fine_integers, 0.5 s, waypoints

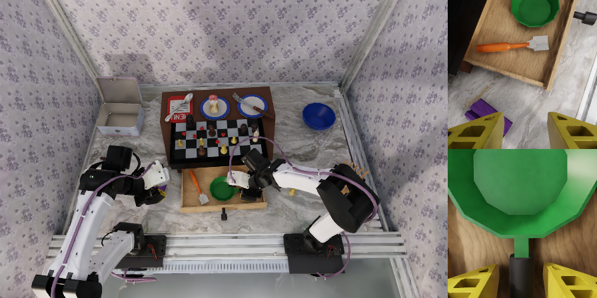R 193 -74 26, 6 40 -91, 99 -13 0, 32. L 145 204 175, 21 -53 -82, -93 -37 0, 30. Camera -171 -6 974, 50 1 -86, -1 -100 -1
19342,-7365,2626,-21290,-18719,-4526,3153,14510,20378,17478,22459,-15218,7073,3030

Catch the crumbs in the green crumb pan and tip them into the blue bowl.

19435,-7342,2653,-21295,-18705,-4579,0,14506,20359,17491,22446,-15213,7079,2956
